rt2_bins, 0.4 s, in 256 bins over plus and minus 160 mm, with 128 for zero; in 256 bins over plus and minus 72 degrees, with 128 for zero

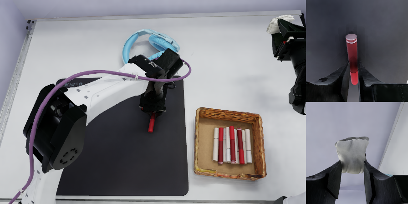R 503 -346 216, 100 -2 -7, -7 1 -100, 37. L 328 17 20, 19 -3 -98, -17 -98 -1, 13. Camera 10 -17 737, 44 5 -89, 2 -100 -4

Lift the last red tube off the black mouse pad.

0 119 220 128 128 128 152 255 131 126 155 119 124 136 255
